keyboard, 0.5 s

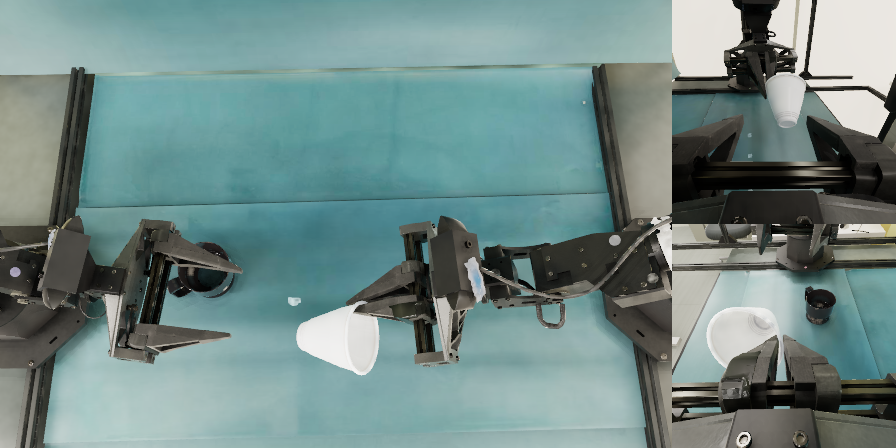R 16 669 116, -92 39 -8, -7 5 100, 4. L -128 639 115, 99 5 -12, -12 -2 -99, 67. Camera 855, -1 95 30, 100 1 0

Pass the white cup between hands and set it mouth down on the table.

R> a22 r19 w2 i1 e2 j22 x2 L> d15 f15 s14 e3 l1
